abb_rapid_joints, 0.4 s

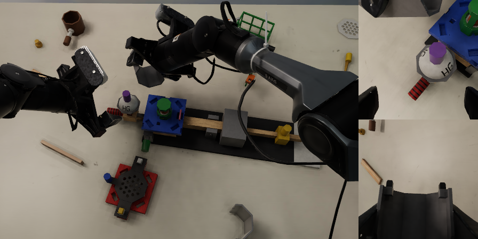R joints 34 127 -98 38 37 14, 422 87 114, 26 61 -75, -1 -78 -63, 66. L joints -5 93 -47 -55 35 99, 335 169 106, 36 -47 -80, -85 -52 -8, 89. Camera -4 23 705, 44 -2 -90, -1 -100 1
T_ROB_R: MoveAbsJ [34.4,126.6,-98.3,38.3,36.6,14.3], vmax, fine, tool0;
T_ROB_R: g_MoveTo 65.6;
T_ROB_L: MoveAbsJ [-4.6,92.7,-47.2,-55.2,34.9,99.1], vmax, fine, tool0;
T_ROB_L: g_MoveTo 89.1;

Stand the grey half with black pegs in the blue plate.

T_ROB_R: MoveAbsJ [33.0,118.1,-90.5,47.0,41.0,47.2], vmax, fine, tool0;
T_ROB_R: g_MoveTo 24.0;
T_ROB_L: g_MoveTo 89.6;
